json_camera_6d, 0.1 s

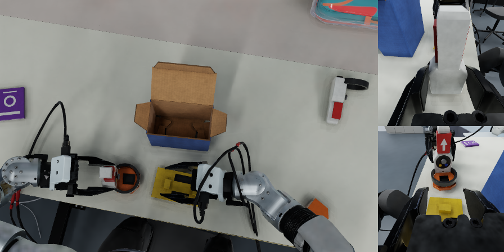R -39 108 832, -96 -2 29, 10 -96 26, 47. L -160 101 847, 96 7 28, 0 97 -25, 42. Camera 899, 0 -25 -97
{"right": {"position": [-0.039, 0.108, 0.832], "rotation": [-0.268, -0.277, -0.923, 0.102, -0.961, 0.259], "gripper": 0.047}, "left": {"position": [-0.160, 0.101, 0.847], "rotation": [0.287, -0.238, -0.928, 0.004, 0.969, -0.248], "gripper": 0.042}}

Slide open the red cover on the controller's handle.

{"right": {"position": [-0.039, 0.108, 0.832], "rotation": [-0.267, -0.278, -0.923, 0.103, -0.960, 0.260], "gripper": 0.046}, "left": {"position": [-0.165, 0.104, 0.856], "rotation": [0.240, -0.256, -0.936, 0.010, 0.965, -0.261], "gripper": 0.028}}
